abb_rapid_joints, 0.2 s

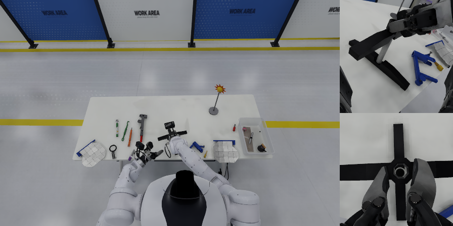R joints -55 -93 45 -85 -84 32 62, 513 49 136, 69 19 -70, 27 -96 0, 30. L joints 96 -65 -81 -94 50 -36 5, 416 149 149, 74 -67 3, -62 -65 44, 119. Camera -94 26 1335, 55 3 -84, 2 -100 -3
T_ROB_R: MoveAbsJ [-54.9,-93.1,44.8,-84.9,-83.7,31.5,62.0], vmax, fine, tool0;
T_ROB_R: g_MoveTo 29.6;
T_ROB_L: MoveAbsJ [95.7,-65.1,-80.8,-94.3,49.7,-35.7,4.6], vmax, fine, tool0;
T_ROB_L: g_MoveTo 119.0;

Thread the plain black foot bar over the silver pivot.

T_ROB_R: MoveAbsJ [-55.6,-93.2,44.9,-84.1,-83.1,31.3,61.0], vmax, fine, tool0;
T_ROB_R: g_MoveTo 0.0;
